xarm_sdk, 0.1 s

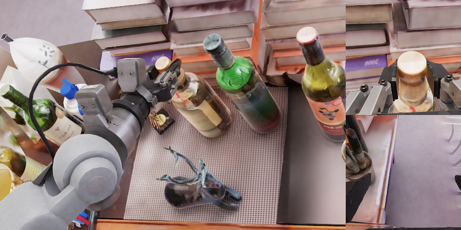R 409 -226 151, 78 9 -62, 14 -99 4, 100. L 562 220 228, 86 2 -51, 2 -100 -1, 30. Camera 155 -212 859, 37 50 -78, 22 -87 -45
right.set_servo_cartesian([409.2, -226.5, 150.7, 176.7, -51.6, 10.4])
right.set_gripper_position(850)
left.set_servo_cartesian([561.8, 220.0, 227.7, -179.4, -59.6, 0.7])
left.set_gripper_position(252)

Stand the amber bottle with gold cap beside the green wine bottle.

left.set_servo_cartesian([563.2, 219.6, 227.2, -180.3, -60.3, 1.0])
left.set_gripper_position(553)
